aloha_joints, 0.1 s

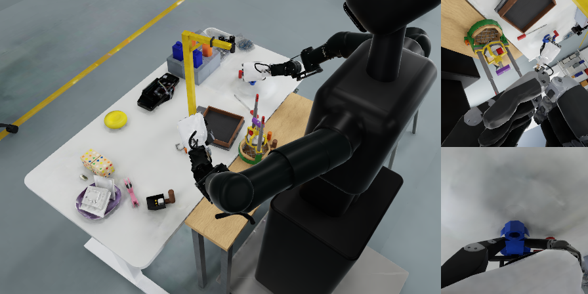R joints 58 -9 -28 29 -120 -14 -16, 554 -295 35, 30 -40 -86, 80 60 0, 21, tips -15 123 191, -16 172 200, -26 128 150, -48 134 143, -69 139 137. L joints -75 71 28 -105 70 39 -21, 371 207 278, 0 -84 -54, 85 -29 44, 18, tips 57 136 191, 60 177 200, 60 135 146, 80 139 136, 101 145 128. Camera -145 775 1143, 40 -48 -78, -77 -64 0
[-1.304, 1.242, 0.485, -1.836, 1.220, 0.672, -0.370, 0.18, 0.057, 0.136, 0.191, 0.060, 0.177, 0.200, 0.060, 0.135, 0.146, 0.080, 0.139, 0.136, 0.101, 0.145, 0.128, 1.016, -0.165, -0.488, 0.499, -2.088, -0.236, -0.288, 0.21, -0.015, 0.123, 0.191, -0.016, 0.172, 0.200, -0.026, 0.128, 0.150, -0.048, 0.134, 0.143, -0.069, 0.139, 0.137]

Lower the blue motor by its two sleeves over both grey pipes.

[-1.304, 1.242, 0.485, -1.836, 1.220, 0.672, -0.370, 0.23, 0.057, 0.136, 0.190, 0.060, 0.177, 0.200, 0.060, 0.135, 0.146, 0.080, 0.139, 0.136, 0.101, 0.145, 0.128, 1.016, -0.165, -0.487, 0.502, -2.088, -0.233, -0.291, 0.00, -0.015, 0.123, 0.191, -0.016, 0.171, 0.200, -0.026, 0.128, 0.150, -0.048, 0.134, 0.143, -0.069, 0.139, 0.137]
